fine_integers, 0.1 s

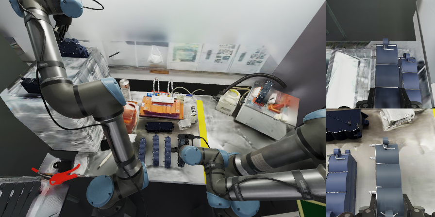R 272 -64 87, 50 0 -86, 0 -100 0, 35. L 625 625 548, 0 54 -84, 100 0 0, 34. Camera -125 52 947, 63 1 -77, 6 -100 3
27186,-6446,8686,-30319,58,-8195,3477,62511,62509,54757,-19024,-18916,-5540,3419

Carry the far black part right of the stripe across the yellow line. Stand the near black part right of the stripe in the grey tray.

27187,-6437,8665,-30313,53,-8196,4,62621,62514,54291,-18996,-18937,-5567,4
